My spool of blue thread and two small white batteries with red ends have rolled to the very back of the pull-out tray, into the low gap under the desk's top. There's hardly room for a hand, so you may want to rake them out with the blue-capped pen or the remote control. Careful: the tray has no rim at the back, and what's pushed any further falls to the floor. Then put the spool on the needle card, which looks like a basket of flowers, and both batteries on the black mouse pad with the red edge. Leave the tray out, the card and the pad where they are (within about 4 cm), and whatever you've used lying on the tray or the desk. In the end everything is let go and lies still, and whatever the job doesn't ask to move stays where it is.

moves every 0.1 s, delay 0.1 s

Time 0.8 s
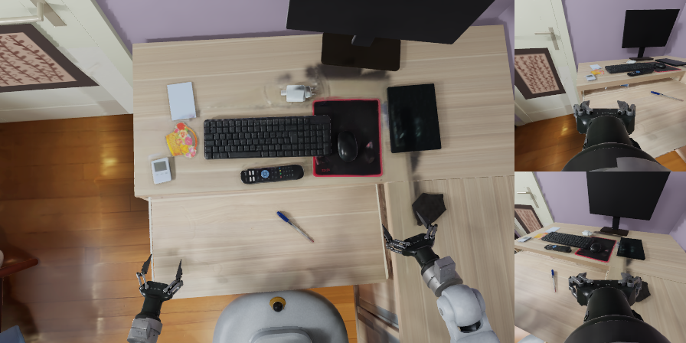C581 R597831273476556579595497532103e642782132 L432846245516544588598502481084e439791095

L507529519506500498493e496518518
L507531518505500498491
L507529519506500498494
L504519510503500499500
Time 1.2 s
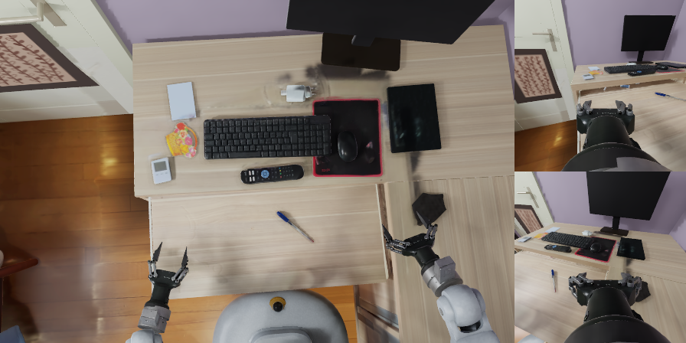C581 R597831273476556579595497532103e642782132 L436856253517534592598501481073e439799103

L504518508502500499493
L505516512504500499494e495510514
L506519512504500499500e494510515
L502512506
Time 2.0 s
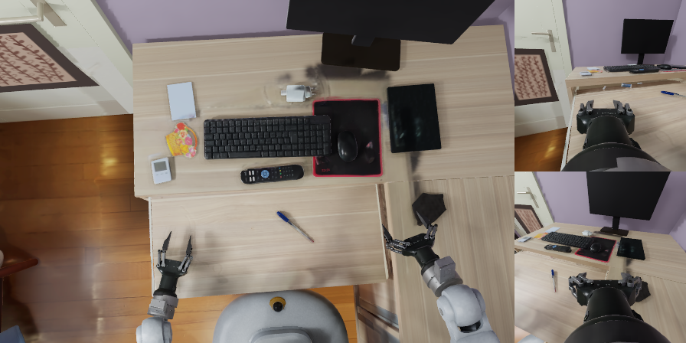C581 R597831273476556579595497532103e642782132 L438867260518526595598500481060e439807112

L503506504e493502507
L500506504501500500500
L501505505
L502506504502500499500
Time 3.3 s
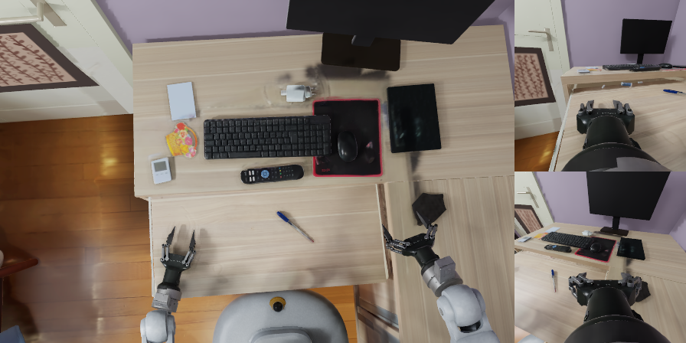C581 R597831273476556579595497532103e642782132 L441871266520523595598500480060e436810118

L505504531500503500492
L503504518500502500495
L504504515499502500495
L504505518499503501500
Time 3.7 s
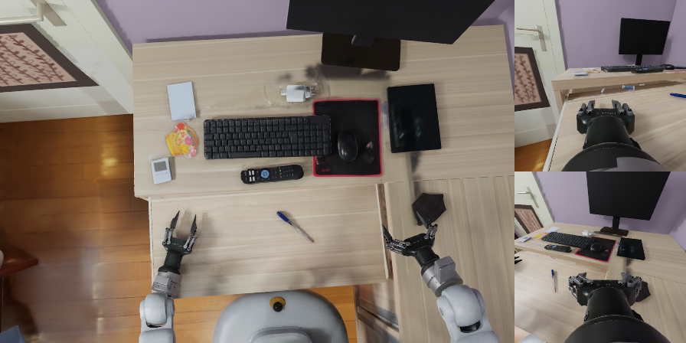C581 R597831273476556579595497532103e642782132 L442872276523522595597500476052e435814128

L505501521
L501503511
L502504508499501500500
L503503509
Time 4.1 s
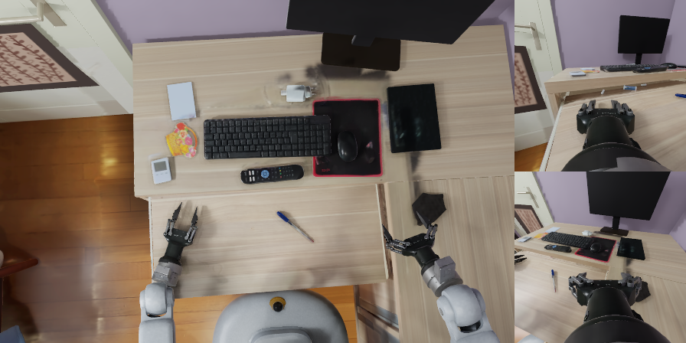C581 R597831273476556579595497532103e642782132 L443872282525522594597501474049e434816133

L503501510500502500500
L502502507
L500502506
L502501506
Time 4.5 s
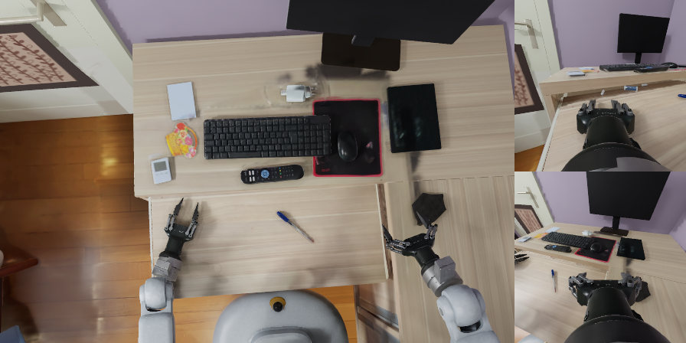C581 R597831273476556579595497532103e642782132 L444873286527523594596500472049e434817137

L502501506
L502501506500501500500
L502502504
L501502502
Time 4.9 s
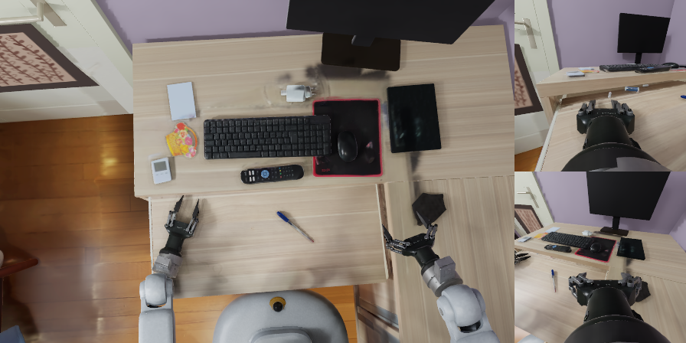C581 R597831273476556579595497532103e642782132 L444873289528523593596500472049e434818140

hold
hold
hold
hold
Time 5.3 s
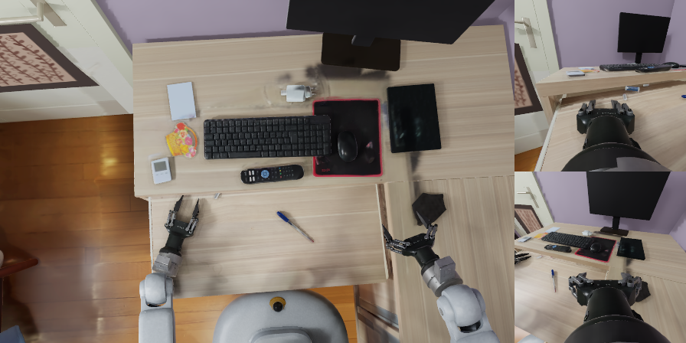C581 R597831273476556579595497532103e642782132 L444874289528523593596500472049e434818140

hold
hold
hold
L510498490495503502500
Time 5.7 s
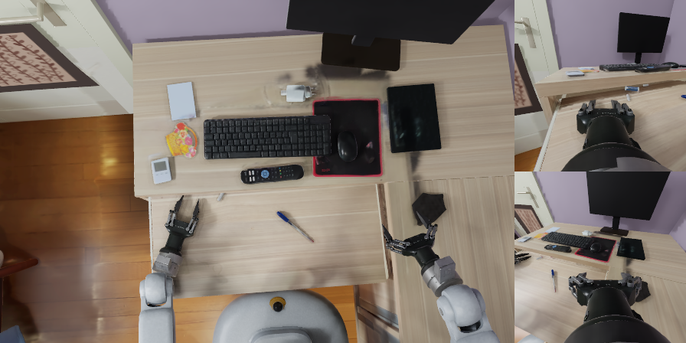C581 R597831273476556579595497532103e642782132 L444874289528523593596500471049e434818140

L519496480491506503500
L524491480491507504500
L524491486492506503500
L521491490494505502500
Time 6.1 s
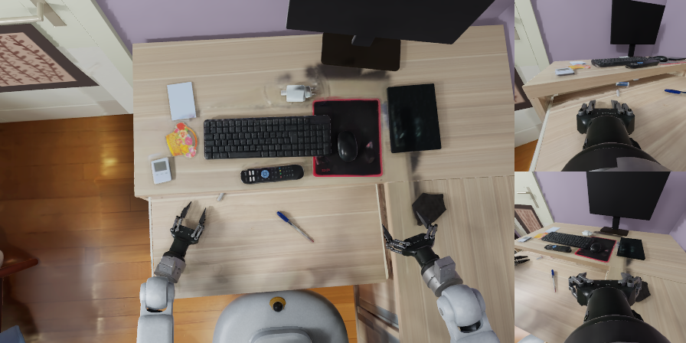C581 R597831273476556579595497532103e642782132 L451873282533536587593500464049e430815135

L511494494497503502500
L509496496498502502500
L510498496497502502500
L511497496497502501500
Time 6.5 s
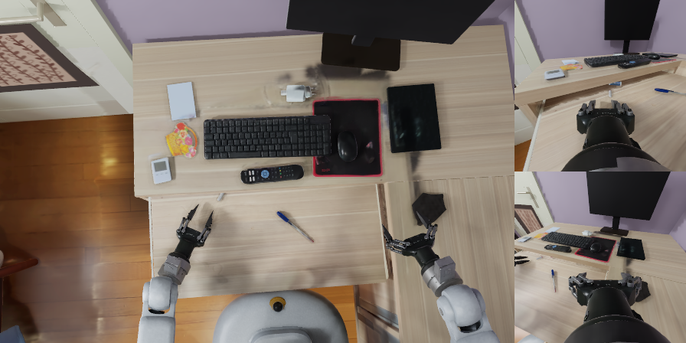C581 R597831273476556579595497532103e642782132 L456871280536541584592501460049e428813134

L508497497497502501500
L507499497498501501500
L506498498498501501500
L506499498
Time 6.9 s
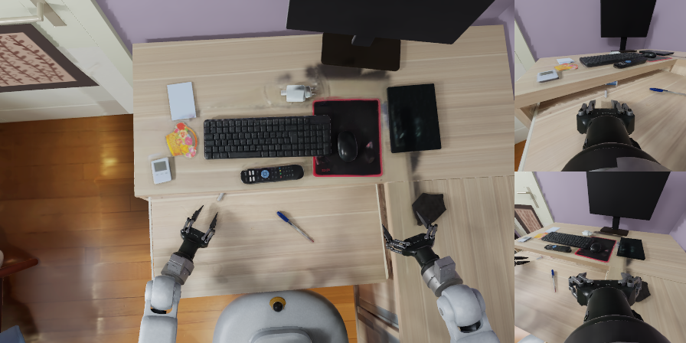C581 R597831273476556579595497532103e642782132 L460870279538545581591500458049e427813134

L506498499498501501500
L505498498
L503497500
hold
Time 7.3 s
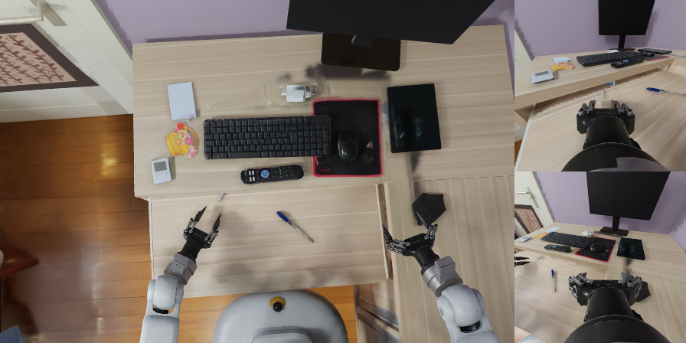C581 R597831273476556579595497532103e642782132 L462870278538547580590500457049e427813134

hold
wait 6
L503502507500501500492
L506504514500501500492
L508505518500500500491
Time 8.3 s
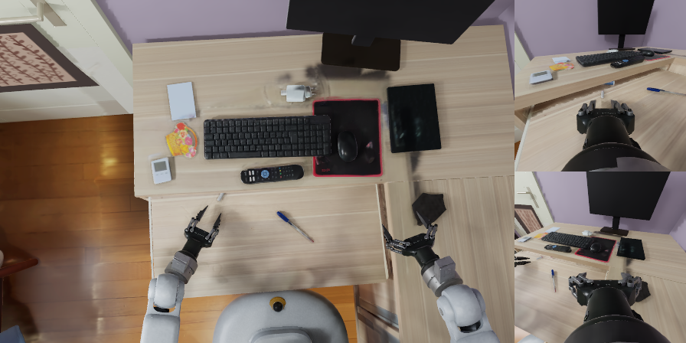C581 R597831273476556579595497532103e642782132 L463870280538547579590500456044e427813136

L509507518499500500495
L509507518500500500493
L507507519500500500495
L506507513500500499493
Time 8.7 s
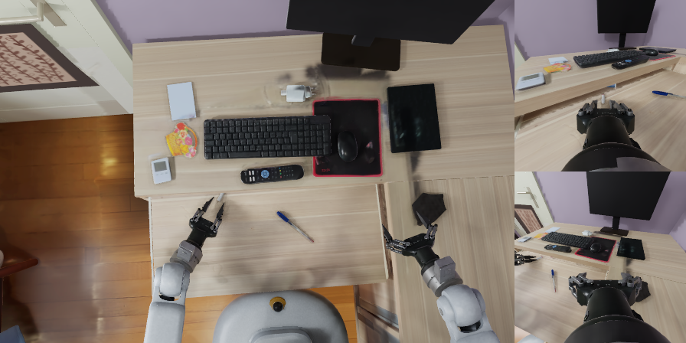C581 R597831273476556579595497532103e642782132 L466872287538547579590501456035e429816143

L504504510500500499495
L503503504500500500467
L502500502500500500469
L500500501500500500481
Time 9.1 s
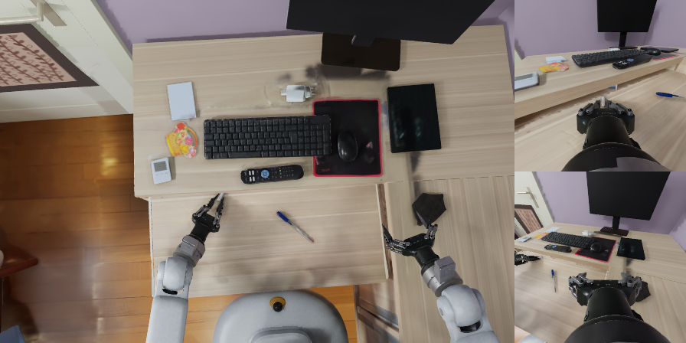C581 R597831273476556579595497532103e642782132 L468874290539547579590501456014e430818146

L500500501500500500491
L500500501500500499491
L500500501500500499491
L496493491
L492486482
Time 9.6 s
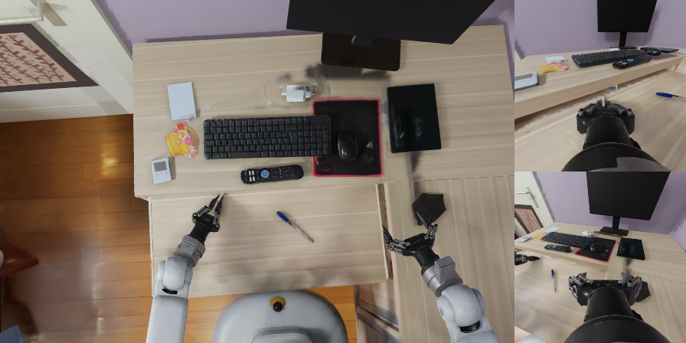C581 R597831273476556579595497532103e642782132 L468873290539547579590500456009e430817145

L502475482
L515467487
L528461493
L534461496
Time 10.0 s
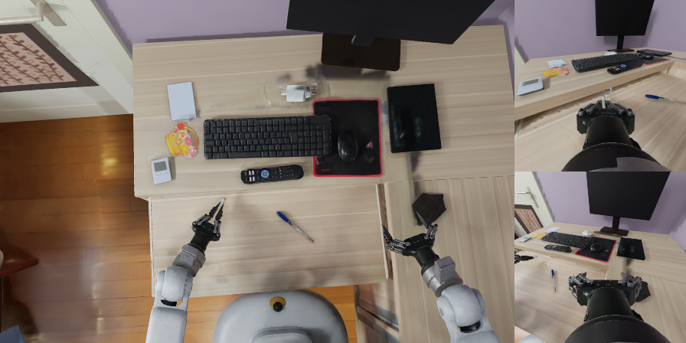C581 R597831273476556579595497532103e642782132 L470865283538548579590500456009e429815139

L524474499
L510489500
hold
hold
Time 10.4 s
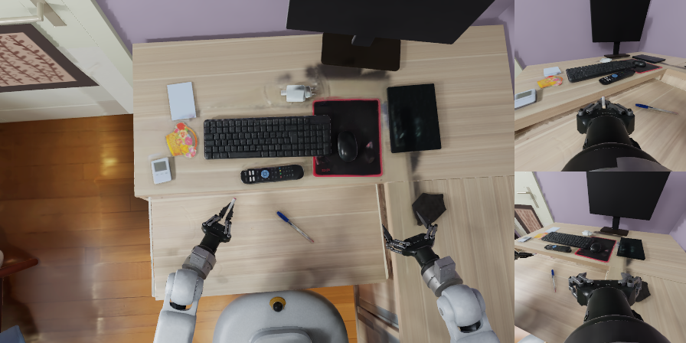C581 R597831273476556579595497532103e642782132 L477857282539547579590500456009e431816138

L511490503500501501491
L524481505500502501491
L533473508501503499491
L531475507501504499491
L531480507501503500491
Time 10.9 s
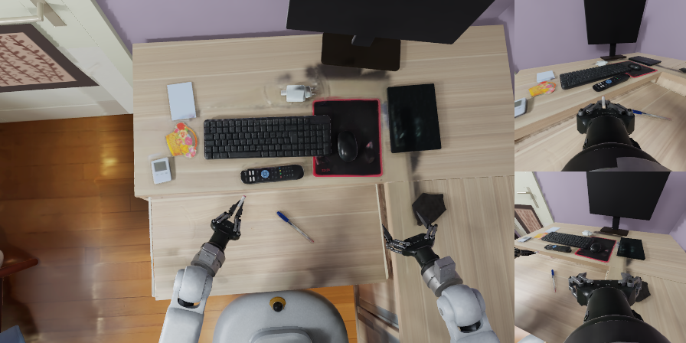C581 R597831273476556579595497532103e642782132 L486851284541548578588500453009e433818142

L533484507501503500491
L537490505501504499491e505505517
L534494505501503499491e504504517
L536499503499503500491
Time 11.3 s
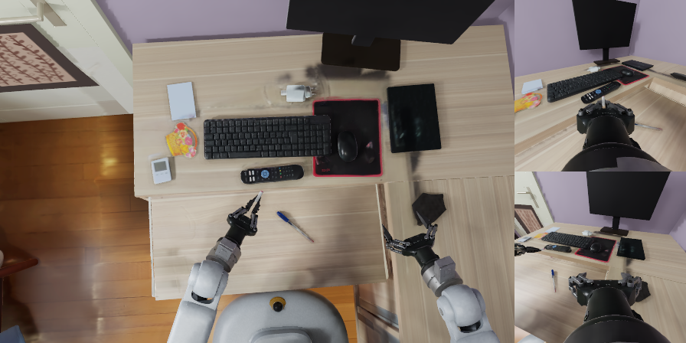C581 R597831273476556579595497532103e642782132 L499845287544547576586501450009e436820148

L536500503499503500491
L536498504500503499491
L534500504500503500491e506503518
L535500504e503502521
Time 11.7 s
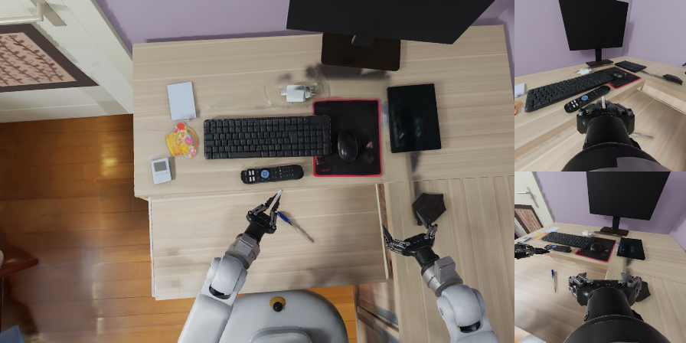C581 R597831273476556579595497532103e642782132 L514845288547547574584500446009e441822155

L535500504500503500491
L536501503500504500491
L534500505500503500491
L534501507499503500491
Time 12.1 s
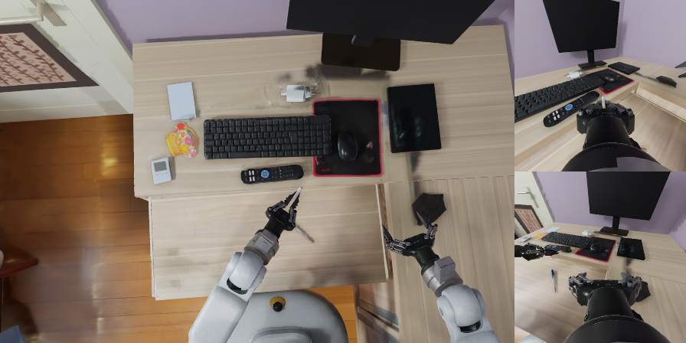C581 R597831273476556579595497532103e642782132 L528844290550547572582500443009e444823163

L533502511500503500491e504499530
L531503515500503500491e500496534
L529505516500503501491
L529505519500503500491
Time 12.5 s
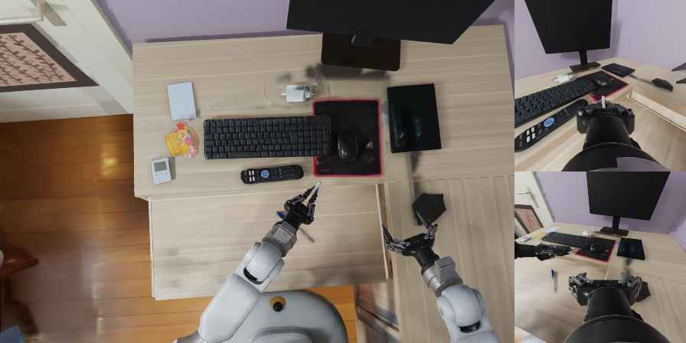C581 R597831273476556579595497532103e642782132 L541844295553547570580500439009e448823174

L529505519e507493534
L525509521500502500491e503491537
L524512521500504501491
L519517520499503501491
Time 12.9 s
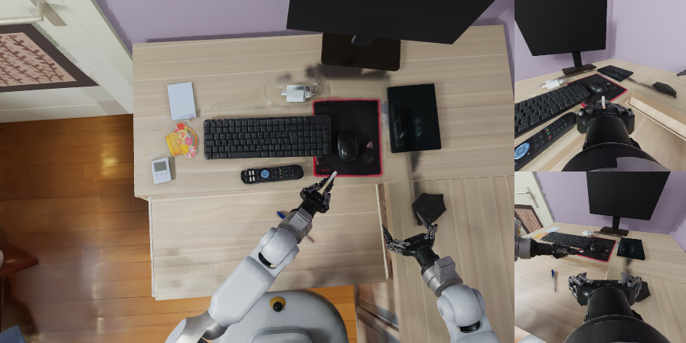C581 R597831273476556579595497532103e642782132 L553846303556547568577500436009e452821187

L518517519
L510515511e497490523
L504511504e488490519
L498506503501501502517
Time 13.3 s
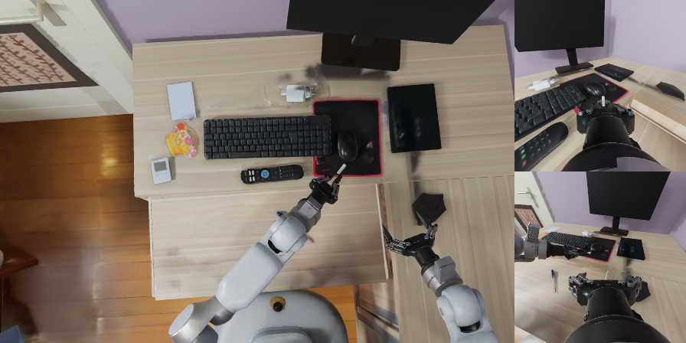C581 R597831273476556579595497532103e642782132 L559851309558547567576499435009e455818195

L499503501500501500517
L499500501500500500514
L498501501
hold
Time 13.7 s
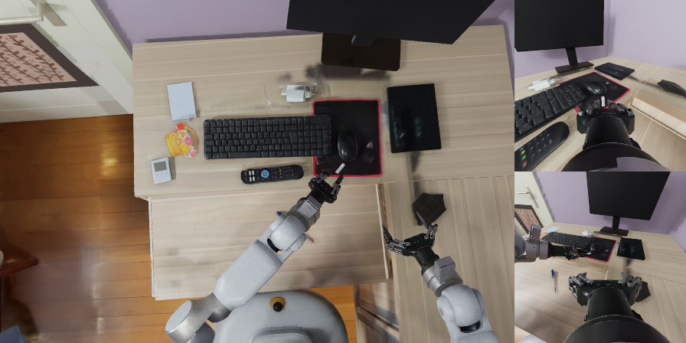C581 R597831273476556579595497532103e642782132 L559852309558547567575500434025e453817197

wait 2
L496492496
L493485492
L487478485
L483476480e469495495
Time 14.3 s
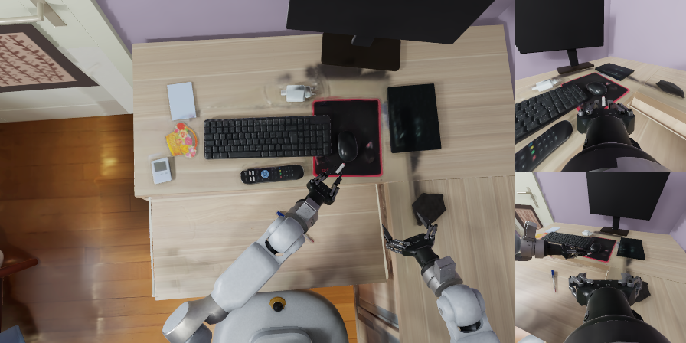C581 R597831273476556579595497532103e642782132 L557849307557548566576501435025e450816196

L490484487e476494500
L500492496
L503498498
hold
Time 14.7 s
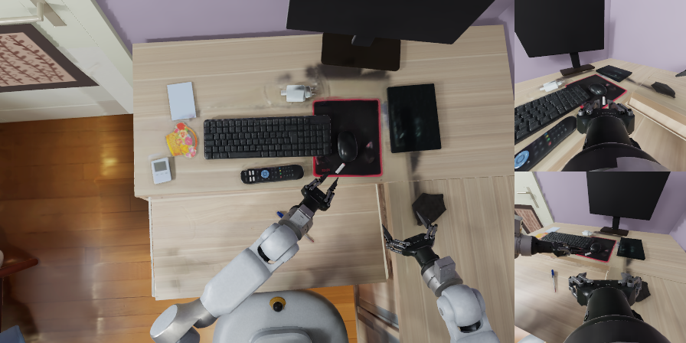C581 R597831273476556579595497532103e642782132 L553844303557548567576501435025e443816195

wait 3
L493503489502497499500
L485507478503493498500
L480513470503491498500
L480508473504491498500e483505468
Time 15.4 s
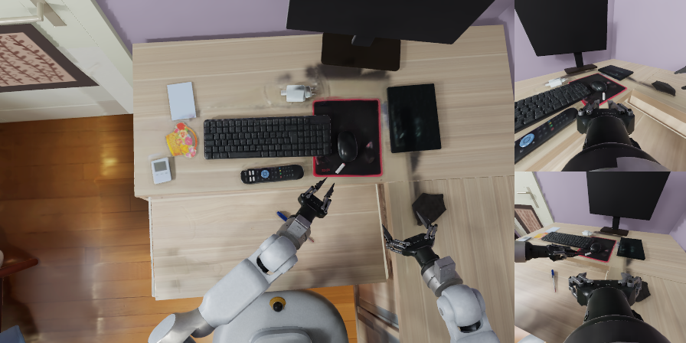C581 R597831273476556579595497532103e642782132 L549846297553545572580501440025e441818188

L477509477504490498500e482502471
L474512480504490498500
L472516484504491498510
L469517490504491498510
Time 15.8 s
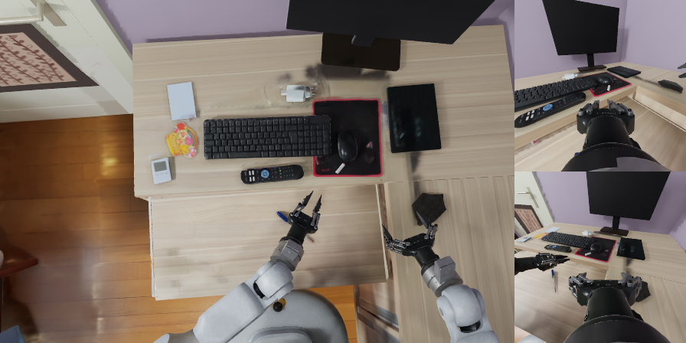C581 R597831273476556579595497532103e642782132 L540850289543538582588502453027e436820175

L467518495504490499514
L466520497503490499510
L465521497503490499513
L464521497503490499509e501502476
